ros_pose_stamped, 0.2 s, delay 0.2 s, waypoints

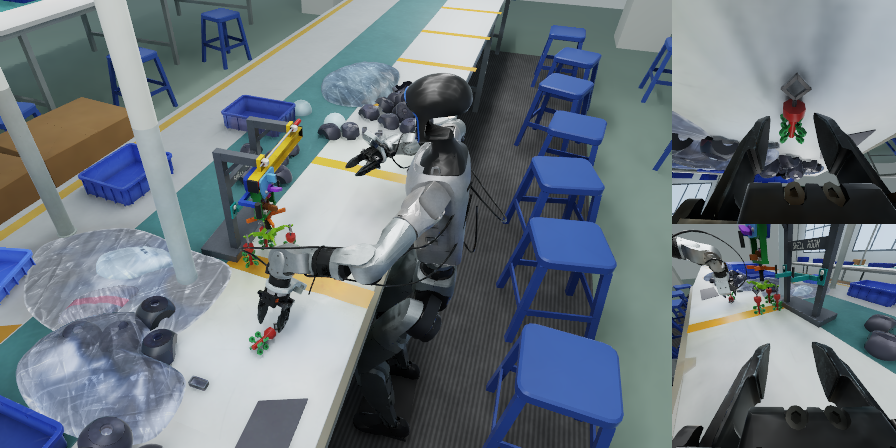R 254 -209 129, 60 78 -19, 79 -61 -1, 44. L 305 346 37, 13 37 -92, -95 30 -1, 44. Camera -34 966 893, 22 -75 -63, -96 -28 0
right_pose: {position: {x: 0.2536, y: -0.2087, z: 0.1294}, orientation: {x: -0.695, y: -0.338, z: -0.569, w: 0.281}}
right_gripper: {position: 0.0436}
left_pose: {position: {x: 0.3051, y: 0.3463, z: 0.0374}, orientation: {x: -0.582, y: 0.789, z: 0.113, w: 0.164}}
left_gripper: {position: 0.0438}

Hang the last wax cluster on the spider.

right_pose: {position: {x: 0.2539, y: -0.2077, z: 0.1294}, orientation: {x: -0.695, y: -0.339, z: -0.568, w: 0.281}}
left_pose: {position: {x: 0.3029, y: 0.3540, z: 0.0194}, orientation: {x: -0.580, y: 0.789, z: 0.119, w: 0.163}}
left_gripper: {position: 0.0000}
